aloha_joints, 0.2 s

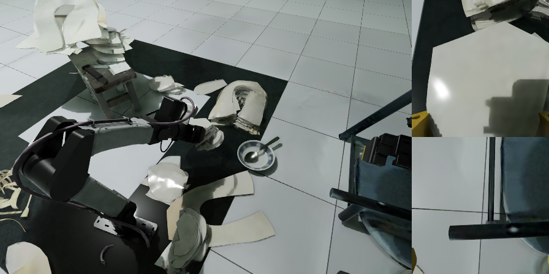R joints -4 73 95 -84 1 2, 259 -330 298, 46 -5 -89, -10 -99 0, 93. L joints -13 81 43 -7 4 -10, 366 214 104, 68 -22 -70, -15 -97 17, 68. Camera -116 -7 701, 61 21 -77, 32 -95 -1
[-0.232, 1.405, 0.747, -0.122, 0.069, -0.175, 0.73, -0.073, 1.279, 1.654, -1.472, 0.020, 0.028, 0.99]

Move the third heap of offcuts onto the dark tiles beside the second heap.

[-0.189, 1.545, 0.670, -0.045, 0.381, 0.137, 0.67, -0.073, 1.279, 1.654, -1.472, 0.020, 0.028, 0.99]
